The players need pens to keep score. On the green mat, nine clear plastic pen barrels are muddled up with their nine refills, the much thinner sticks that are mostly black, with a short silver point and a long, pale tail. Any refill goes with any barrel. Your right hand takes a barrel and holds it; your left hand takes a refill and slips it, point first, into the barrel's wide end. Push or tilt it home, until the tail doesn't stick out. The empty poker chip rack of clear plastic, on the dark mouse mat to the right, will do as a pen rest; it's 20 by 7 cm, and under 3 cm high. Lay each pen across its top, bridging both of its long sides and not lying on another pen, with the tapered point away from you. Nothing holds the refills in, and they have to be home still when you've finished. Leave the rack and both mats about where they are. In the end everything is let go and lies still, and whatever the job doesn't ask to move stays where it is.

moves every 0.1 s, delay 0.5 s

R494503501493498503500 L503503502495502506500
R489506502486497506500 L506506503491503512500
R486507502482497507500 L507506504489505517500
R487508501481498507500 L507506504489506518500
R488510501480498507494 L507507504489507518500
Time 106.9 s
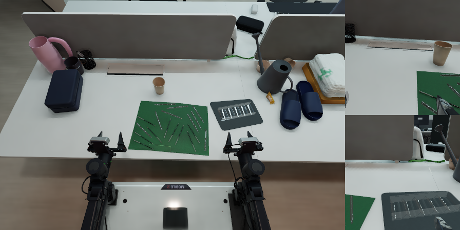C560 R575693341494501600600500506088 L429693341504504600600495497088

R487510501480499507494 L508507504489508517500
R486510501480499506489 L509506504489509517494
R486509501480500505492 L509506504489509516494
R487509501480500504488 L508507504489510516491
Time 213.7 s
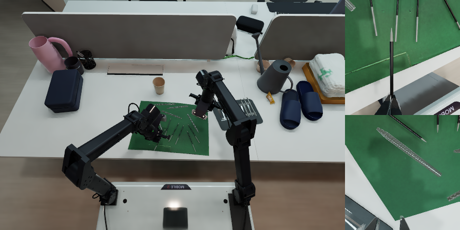C560 R538708378497600498410498543022 L484708337534594503586470459002

R494501498501482498500 L506495495496519494499
R493501499501478498500 L506496494495521494499
R493502499501477498500 L505496493494521494499
R494502498501477498500 L505495493495519494499
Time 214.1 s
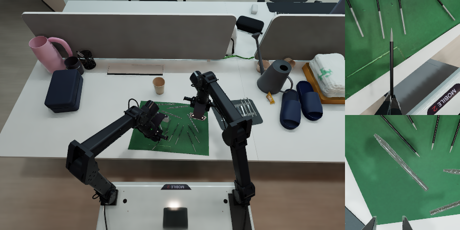C560 R532709377497600497403498526027 L485708336538592493576465445002

R495502498501477498500 L505495494495516494499
R495502499501477499500 L505496495497510496499
R495504499500478498500 L504497497498504497499
R497505500500481498500 L504497498499501497499
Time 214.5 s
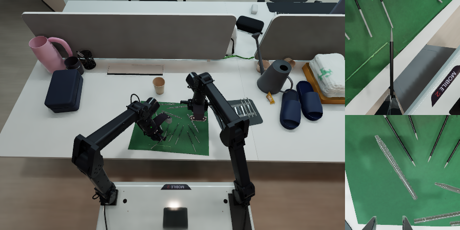C560 R529709376498600497400498507027 L486707336538591482563460434002

R498504500501483498500 L504497499499501497499
R500502501501490499500 L504497499499501497499
R501500501501495499500 L504497499499501497499
L503498499
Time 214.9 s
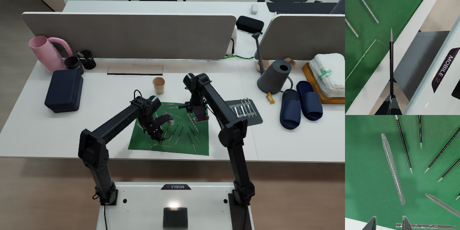C560 R527710375499600498403498476027 L486707334537588471548455425002

L502499499
hold
hold
hold
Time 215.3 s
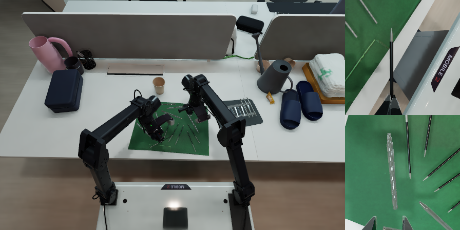C560 R526711375500600497408499461027 L486706334537588471547455424002

hold
hold
hold
R502511493
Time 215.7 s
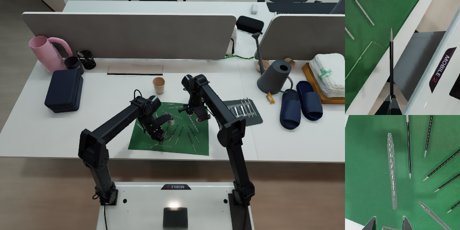C560 R526711375500600497409499459027 L487706334539587470546453425002

R505523486
R505531486500500500500
R503533491500500500500
R502531495
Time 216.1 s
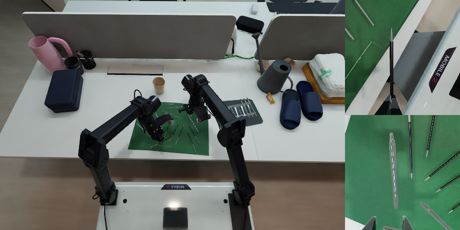C560 R526711375501600497409500459027 L487706334539587470546453425002

R501529496500500500500
R500522498
R500517500
R500513500
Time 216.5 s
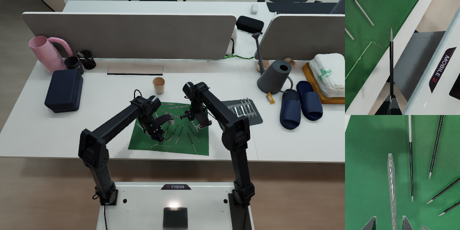C560 R528720369502600495409500459027 L487706334539587470546453425002

R500511500
R500508500499501500495
R500505500499501499495
R500504499499500499488
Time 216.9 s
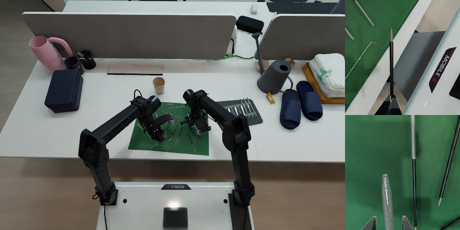C560 R529730367502600495409500459027 L487706334539587470546453425002

R500503499499500500491
R500503499499500500482
R500502499499501500486
R500490498499504500494
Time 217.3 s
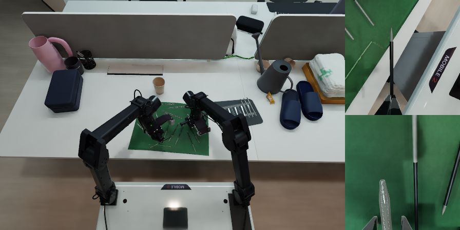C560 R529733367502600496409500459024 L487706334539587470546453425002

R500478498499507500494
R501473496499512500494
R501474494500515500494
R501475493500517500494
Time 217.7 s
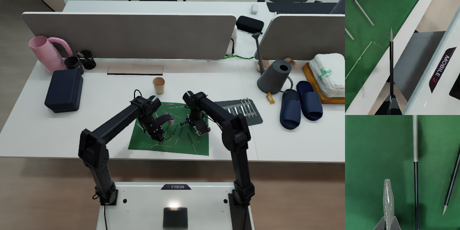C560 R529733368502600496409500459008 L487706334539587470546453425002

R501475493500518501494
R501483495500536500494
R500491497500553499494
R500496498500563499494
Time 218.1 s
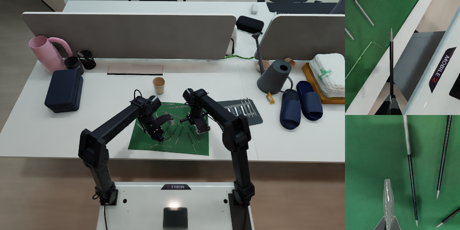C560 R529727367503600495405501468008 L487706334539587470546453425002

R499497499501566499494
R499498499501567499494
R499498499501567498494
R499497499500567498494
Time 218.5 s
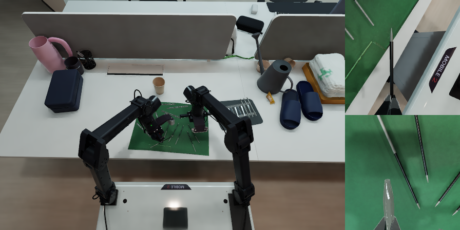C560 R529721366502600495400502491007 L487706334539587470546453425002

R499497499500567498494
R499499499500568498494
R499500499500568498494
R499499499501567499494
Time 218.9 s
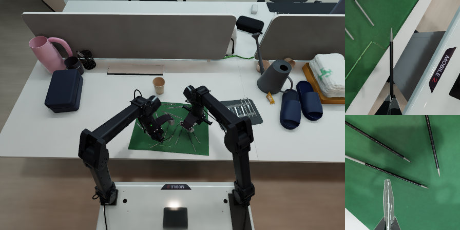C560 R530720366502600495431505572007 L487706334539587470546453425002

R499499499501567499494
R499498500501567499494
R499497501501568499494
R499497501501568499494
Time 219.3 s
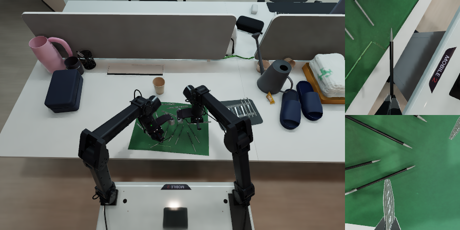C560 R529720365502600494505506600007 L487706334539587470546453425002

R499497501501568499494
R499497501501567498494
R499497501501567498494
R500491499503549505494
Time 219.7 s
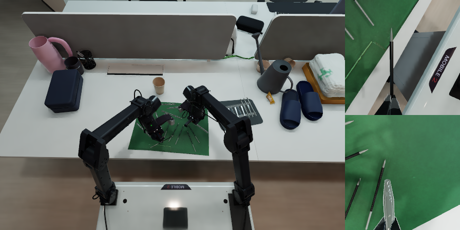C560 R529721365502600494576502565007 L487706334539587470546453425002

R500486497506531511494
R499482498510520515494
R498482500512517516494
R498485500512515516494 L508500501
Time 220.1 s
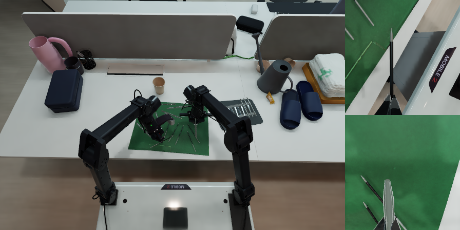C560 R529720365501600494599498488007 L487706334539587470546453425002

R498486500512515515494 L515500502
R498487501513515515494 L516500503
R497487501513515514494 L514500503
R497487502514514514494 L510500504
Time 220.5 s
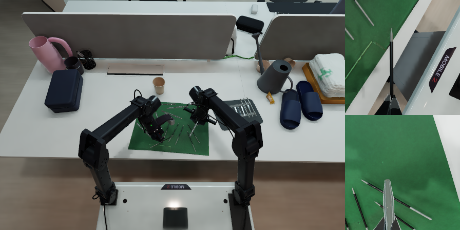C560 R530717363492600500588507453008 L487706334539587470546453425002

R497488502515514514494 L508500503
R497489502516514513494 L507500503
R497488503516515512494 L507500503
R498488505517515511494 L507500503
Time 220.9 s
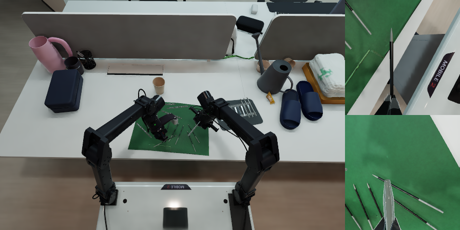C560 R531713360475595518573530439008 L491706335539587470546453425002

R499489505517514511494 L507500503
R499490506515512509494 L507500503
R499490506513511507494 L506500503
R499490506509507505494 L504500502
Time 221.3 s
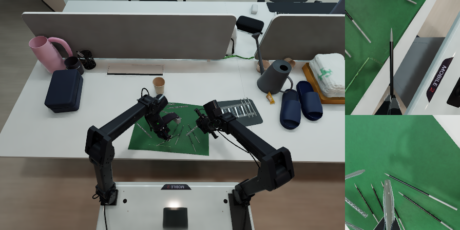C560 R531711358466587537556550434008 L494706336539587470546453425002

R499492506506503503494
R499493506504501502494
R500495504503501501494
R500495504
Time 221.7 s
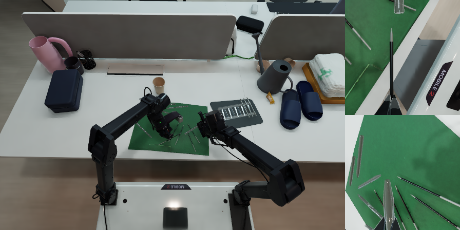C560 R531710357465577554541564435008 L496706337539587470546453425002

R500495504
R500495503
R500497502
R500498501
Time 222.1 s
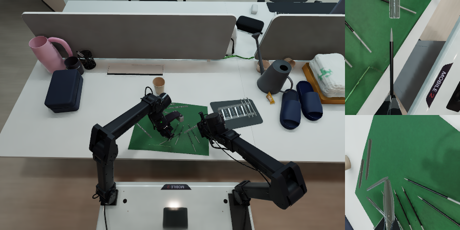C560 R531709358465572560536569437008 L497706338539587470546453425002

hold
hold
hold
L502500501
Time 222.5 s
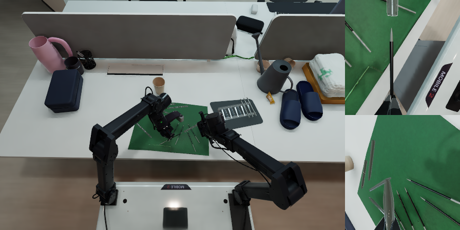C560 R531708359465571561535570438008 L497706338539587470547453425002

L504500502
L505500503
L504500503
L504500502
L505500502
L504500502
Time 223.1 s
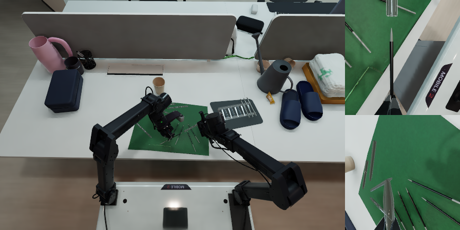C560 R531708359465571562535571438008 L498706338539587470547453425002

L503501502
L502501502
L502500502
L504500502
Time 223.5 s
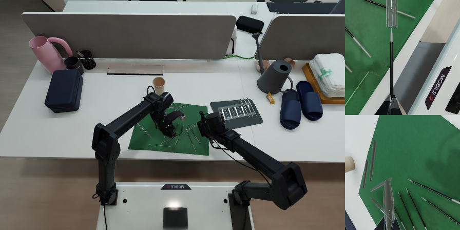C560 R531708359465571562535571438008 L500706339539587470547453425002

L505500503
L503500502
hold
hold
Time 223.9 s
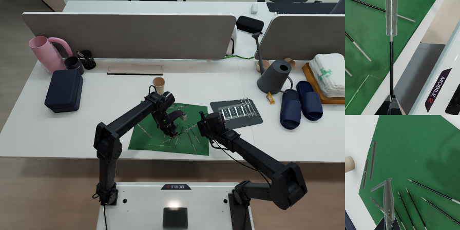C560 R531708359465571562535571438008 L501706340539587470547453425002

hold
L507500505
L514500509
L519501511
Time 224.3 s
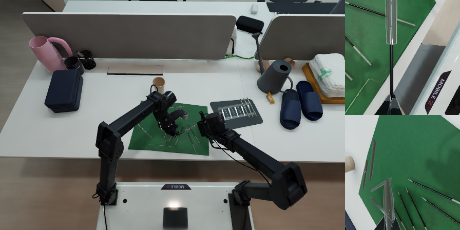C560 R531708359465571562535571438008 L502706341539587470546453425002

L520501510
L515501508
L510501505
L504501503499499501514
L502500502500499501512
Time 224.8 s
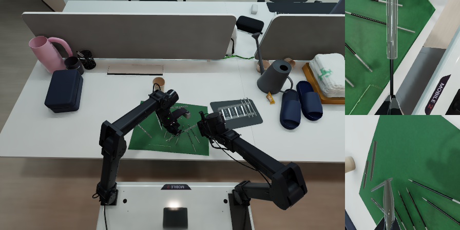C560 R531708359466571562535571438008 L506706343539587470546453425002

L496494502500500500508
L492487504
L481485504501498501500
L472487505502496502500
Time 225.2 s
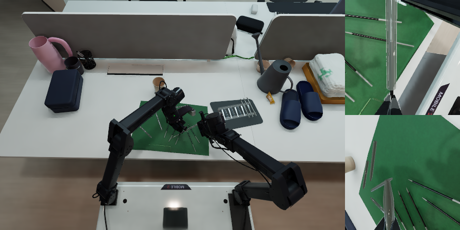C560 R531708359466571562535571438008 L512707346539587470547453425004

R510497506495499506494 L468496509505492503500
R520494511489497512494 L470504514508490504500
R525494514486496516494 L476514519509488504500
R523498511484493517494 L480519522509488504500
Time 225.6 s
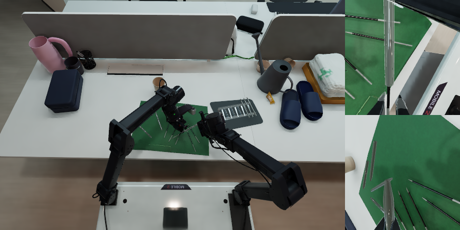C560 R531708359466571562535571438008 L511704347539587470547453425013

R522501510484492517494 L485520521509488505500
R523501510484492517494 L489518520509487505500
R522502509484492517494 L492515517508487505500
R522502509484492517494 L494513515508487505500
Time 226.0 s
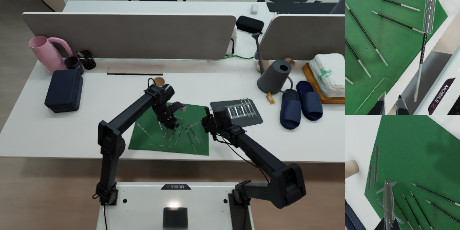C560 R536706363459571557527569433008 L499704349537590477556458429013

R522502508484492517494 L495510512508487506505
R523502508485492518494 L496508509508487506505
R523502508485492519494 L497505508508487506500
R523502508485492519494 L497504508507486507500
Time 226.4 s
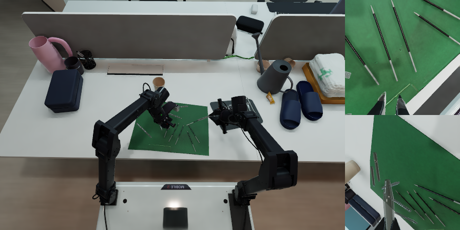C560 R546705369442571540518560422008 L494712355533594490569468435013

R521501506491488511494 L498503507507486507500
R520500505497484504494 L498504506507486507500
R516499504504484496494 L497505506506486507500
R514502501507485490494 L497504507506486508500
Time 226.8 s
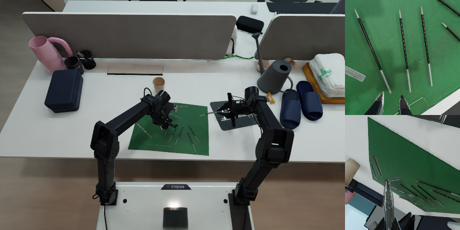C560 R557707376427564523514547413008 L492717358526596501580479444017

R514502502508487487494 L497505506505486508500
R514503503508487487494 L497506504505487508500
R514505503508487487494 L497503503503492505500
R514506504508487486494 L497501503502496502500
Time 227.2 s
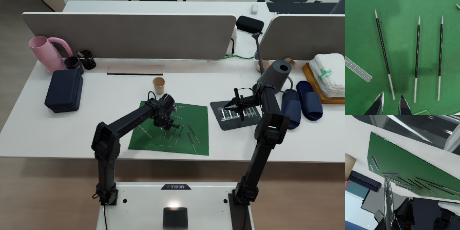C560 R566708382419559507523542412008 L492719359516598511590490457017

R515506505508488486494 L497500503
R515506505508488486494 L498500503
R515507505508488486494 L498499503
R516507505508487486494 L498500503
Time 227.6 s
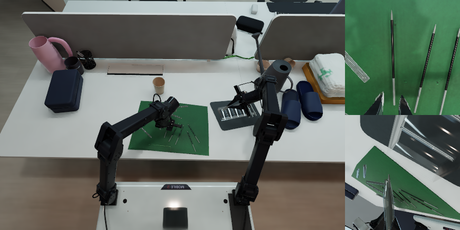C560 R572709385430571503545547424008 L492721360506598517595499470018

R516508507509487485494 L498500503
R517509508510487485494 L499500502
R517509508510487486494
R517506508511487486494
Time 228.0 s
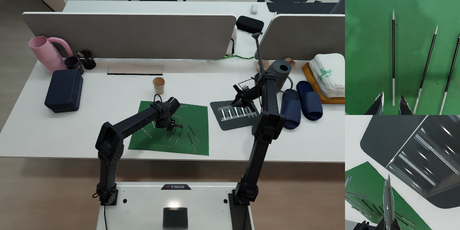C560 R577710387443582503562546436008 L492721360505598517596500471018

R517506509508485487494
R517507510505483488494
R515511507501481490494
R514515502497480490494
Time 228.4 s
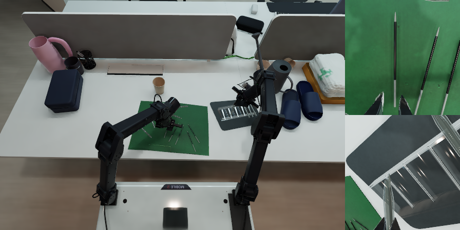C560 R584714391461592506581537455008 L491721360505598518596501472018

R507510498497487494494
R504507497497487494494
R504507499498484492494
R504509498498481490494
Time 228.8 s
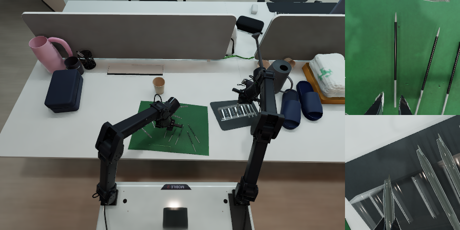C560 R591716396475596511593527475008 L491721360504598518596501472018

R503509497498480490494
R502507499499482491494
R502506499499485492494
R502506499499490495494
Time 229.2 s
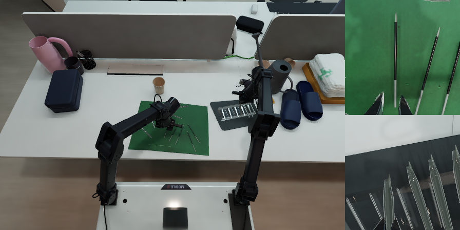C560 R594719397484599506598516493008 L491721360504598518596501472018

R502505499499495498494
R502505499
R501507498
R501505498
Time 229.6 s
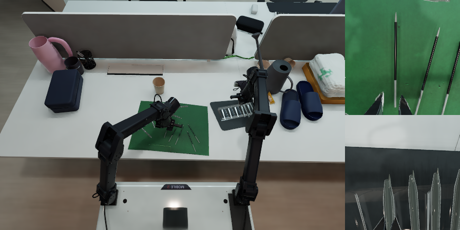C560 R595723397495600503599504516008 L491721360504598518596501472018

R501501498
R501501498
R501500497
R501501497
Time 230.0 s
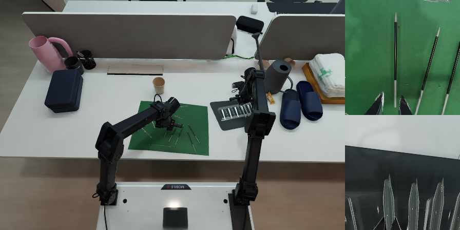C560 R596725398498600502597501523008 L491721360504598518596501472018

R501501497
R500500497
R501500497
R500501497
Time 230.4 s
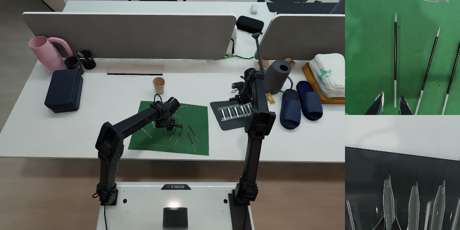C560 R596726398498600503597501523008 L491721360504598518596501472018

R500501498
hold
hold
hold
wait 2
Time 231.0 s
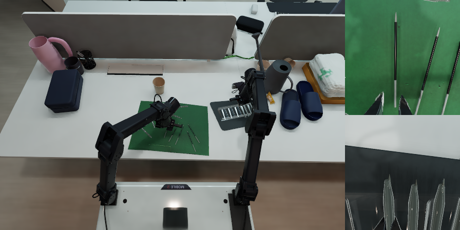C560 R596726397498600502597501523008 L491721360504598518596501472018

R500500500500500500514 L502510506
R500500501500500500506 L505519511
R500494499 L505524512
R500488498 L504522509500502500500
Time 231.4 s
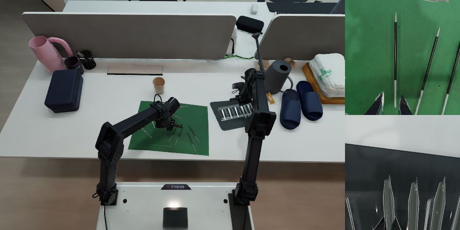C560 R596726397498600502597502523008 L491721360504598518596501472018

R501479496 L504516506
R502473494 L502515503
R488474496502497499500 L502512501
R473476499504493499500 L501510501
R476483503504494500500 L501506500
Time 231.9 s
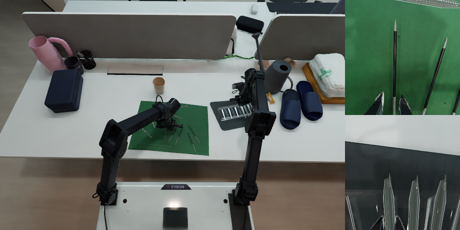C560 R596725396498600501597502523013 L492728363504598518596501472018

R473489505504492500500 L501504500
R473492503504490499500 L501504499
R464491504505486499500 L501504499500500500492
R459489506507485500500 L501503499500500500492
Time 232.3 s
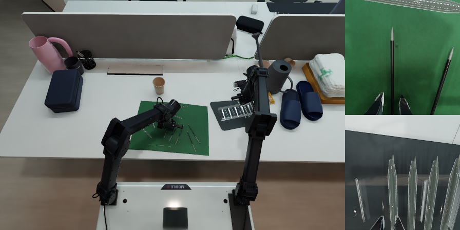C560 R595718395499600501597501524013 L493732365504598519596501471018

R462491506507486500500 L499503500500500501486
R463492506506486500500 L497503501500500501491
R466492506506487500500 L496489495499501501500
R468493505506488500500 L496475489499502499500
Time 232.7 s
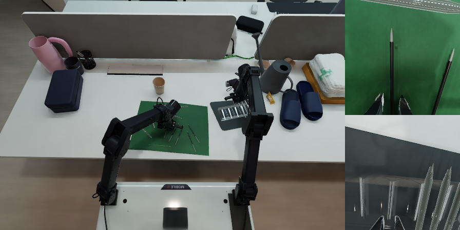C560 R586715395499600502595500532013 L493733365504598519596501471018

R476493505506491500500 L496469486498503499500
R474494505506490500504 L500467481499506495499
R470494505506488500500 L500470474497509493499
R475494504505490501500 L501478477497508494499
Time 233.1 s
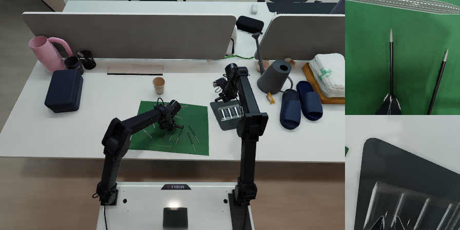C560 R569713396498600508586497551013 L494733364506598519596500471002

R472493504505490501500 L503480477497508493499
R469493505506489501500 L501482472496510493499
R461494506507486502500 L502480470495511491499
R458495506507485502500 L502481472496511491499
